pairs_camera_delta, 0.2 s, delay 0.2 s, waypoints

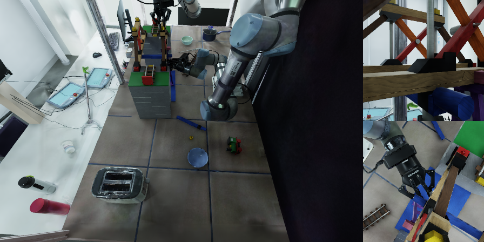R -123 -596 983, -1 56 83, -86 42 -30, 24. L -117 -455 1177, -88 -41 26, 48 -72 50, 20. Camera 1019, 1 -57 -82

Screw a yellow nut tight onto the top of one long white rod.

R: position x=+1 y=+1 z=+0 rotation rx=-0.3 ry=+18.1 rz=+26.1 grip=-24 | L: position x=+0 y=-1 z=+0 rotation rx=-0.1 ry=+0.2 rz=-0.6 grip=-19
